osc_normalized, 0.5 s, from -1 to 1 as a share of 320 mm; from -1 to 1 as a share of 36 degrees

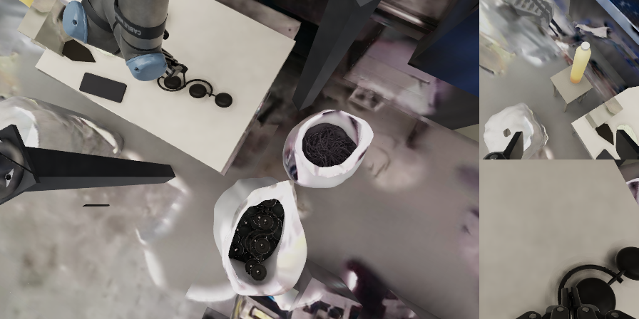R 104 7 93, -22 -43 -87, -94 -13 30, 5. L 374 565 708, 47 0 -88, 2 -100 2, 88. Camera -311 -60 861, 10 5 -99, -46 -88 -9

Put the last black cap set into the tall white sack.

[-0.074, 0.002, 0.222, 0.000, 0.000, 0.000, 1.00, 0.000, 0.000, 0.000, 0.000, 0.000, 0.000, -1.00]
